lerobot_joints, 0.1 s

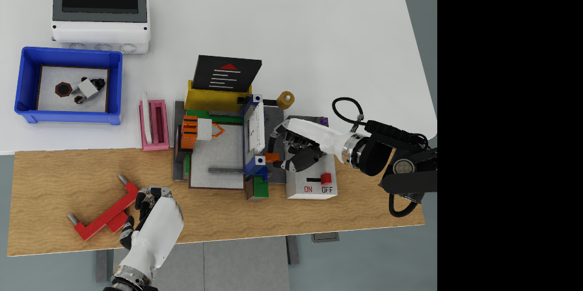R joints 87 -21 -33 101 -14 -30 -16, 330 -22 118, -34 85 -40, 94 30 -15, 16, tips -109 118 150, -123 161 166, -106 114 121, -122 112 104, -143 110 95. L joints 35 23 -62 -116 -137 -1 1, 241 213 91, 37 19 -91, 53 -85 3, 53, tips 47 102 187, 50 188 197, 52 125 145, 71 129 131, 93 133 126. Camera 153 203 774, 29 -17 -94, -4 -98 17
{"right_j1.pos": 87.5, "right_j2.pos": -21.5, "right_j3.pos": -33.1, "right_j4.pos": 100.9, "right_j5.pos": -14.3, "right_j6.pos": -29.7, "right_j7.pos": -16.1, "right_grip.pos": 17, "right_thumb_x.pos": -109.5, "right_thumb_y.pos": 118.1, "right_thumb_z.pos": 150.5, "right_index_x.pos": -123.1, "right_index_y.pos": 160.5, "right_index_z.pos": 165.6, "right_middle_x.pos": -106.3, "right_middle_y.pos": 114.1, "right_middle_z.pos": 121.0, "right_ring_x.pos": -122.1, "right_ring_y.pos": 112.1, "right_ring_z.pos": 104.3, "right_little_x.pos": -143.5, "right_little_y.pos": 110.1, "right_little_z.pos": 95.4, "left_j1.pos": 34.5, "left_j2.pos": 22.9, "left_j3.pos": -61.5, "left_j4.pos": -116.2, "left_j5.pos": -136.9, "left_j6.pos": -0.5, "left_j7.pos": 0.8, "left_grip.pos": 55, "left_thumb_x.pos": 47.4, "left_thumb_y.pos": 102.3, "left_thumb_z.pos": 186.5, "left_index_x.pos": 50.1, "left_index_y.pos": 188.0, "left_index_z.pos": 196.6, "left_middle_x.pos": 52.3, "left_middle_y.pos": 124.7, "left_middle_z.pos": 144.6, "left_ring_x.pos": 70.6, "left_ring_y.pos": 129.5, "left_ring_z.pos": 131.2, "left_little_x.pos": 92.7, "left_little_y.pos": 133.2, "left_little_z.pos": 125.8}

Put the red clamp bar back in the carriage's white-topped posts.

{"right_j1.pos": 87.3, "right_j2.pos": -21.6, "right_j3.pos": -33.0, "right_j4.pos": 100.9, "right_j5.pos": -14.5, "right_j6.pos": -29.7, "right_j7.pos": -16.2, "right_grip.pos": 0, "right_thumb_x.pos": -109.6, "right_thumb_y.pos": 118.3, "right_thumb_z.pos": 150.3, "right_index_x.pos": -123.1, "right_index_y.pos": 160.5, "right_index_z.pos": 165.6, "right_middle_x.pos": -106.3, "right_middle_y.pos": 114.1, "right_middle_z.pos": 121.0, "right_ring_x.pos": -122.0, "right_ring_y.pos": 112.1, "right_ring_z.pos": 104.2, "right_little_x.pos": -143.4, "right_little_y.pos": 110.1, "right_little_z.pos": 95.4, "left_j1.pos": 36.0, "left_j2.pos": 22.7, "left_j3.pos": -62.7, "left_j4.pos": -113.6, "left_j5.pos": -139.1, "left_j6.pos": 0.4, "left_j7.pos": 2.1, "left_grip.pos": 61, "left_thumb_x.pos": 47.5, "left_thumb_y.pos": 103.1, "left_thumb_z.pos": 186.6, "left_index_x.pos": 50.1, "left_index_y.pos": 187.9, "left_index_z.pos": 196.6, "left_middle_x.pos": 52.3, "left_middle_y.pos": 124.7, "left_middle_z.pos": 144.6, "left_ring_x.pos": 70.6, "left_ring_y.pos": 129.5, "left_ring_z.pos": 131.2, "left_little_x.pos": 92.7, "left_little_y.pos": 133.2, "left_little_z.pos": 125.8}
